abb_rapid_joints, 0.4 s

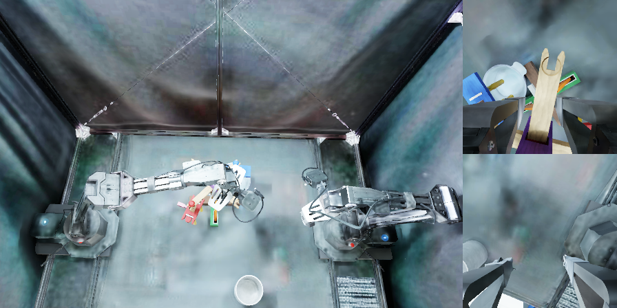R joints 1 -44 33 -2 92 71, 0 -310 251, 0 14 -99, 36 -92 -13, 51. L joints 8 28 -36 1 89 40, 84 -39 221, 4 -14 -99, -84 54 -11, 32. Camera -253 -18 1228, 43 -3 -90, 1 -100 3
T_ROB_R: MoveAbsJ [0.9,-44.1,32.8,-1.6,91.9,71.0], vmax, fine, tool0;
T_ROB_R: g_MoveTo 51.4;
T_ROB_L: MoveAbsJ [8.5,27.7,-36.1,1.2,89.3,40.0], vmax, fine, tool0;
T_ROB_L: g_MoveTo 31.6;

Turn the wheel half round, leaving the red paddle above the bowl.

T_ROB_R: g_MoveTo 52.5;
T_ROB_L: MoveAbsJ [9.7,29.9,-39.8,0.8,90.9,36.0], vmax, fine, tool0;
T_ROB_L: g_MoveTo 31.0;
